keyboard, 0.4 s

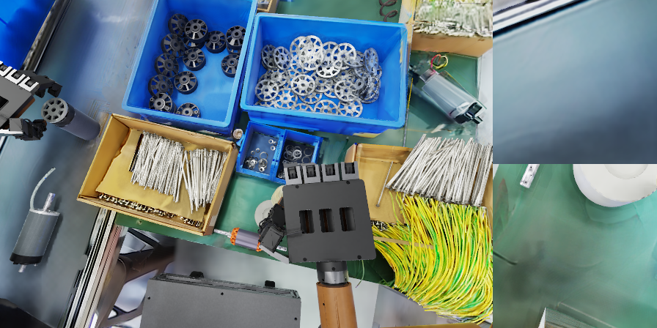R 52 545 69, -15 98 14, -53 4 -85, 14, tips -94 -81 141, -97 -114 144, -54 -103 134, -37 -90 43, -19 -109 35. L -613 625 312, -26 97 3, -15 -7 99, 60, tips -90 70 152, -122 146 146, -84 150 152, -37 90 39, -18 109 35. Camera 766, -7 97 23, 100 7 0

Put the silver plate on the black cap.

R> a23 f8 s33 q4 l1 x2 L> x2
